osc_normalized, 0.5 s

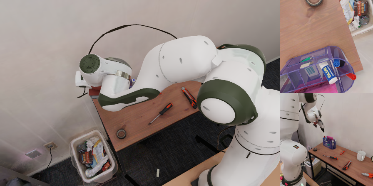R 594 260 223, 27 -13 -96, 45 90 0, 33. Camera 41 357 1031, 47 -25 -85, -47 -88 0

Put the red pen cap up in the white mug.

[0.103, 0.096, -0.044, -0.122, 0.026, 0.324, 0.35]
